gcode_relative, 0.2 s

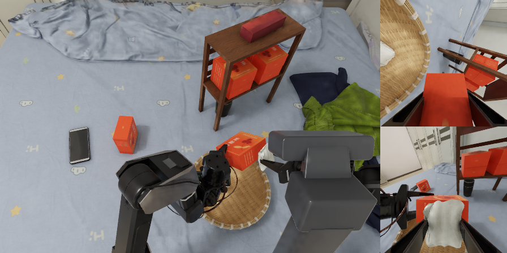R 284 -58 250, 58 57 -58, 60 -78 -16, 42. L 326 49 187, 80 -42 -42, 55 25 80, 49. Camera 0 194 876, 53 -4 -85, -4 -100 2

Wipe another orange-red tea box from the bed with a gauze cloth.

T1 G91 G1 X2.8 Y3.8 Z-3.6 A0.0 B0.0 C0.0 S0.0
T2 G91 G1 X0.0 Y0.0 Z0.0 A0.0 B0.0 C0.0 S6.2
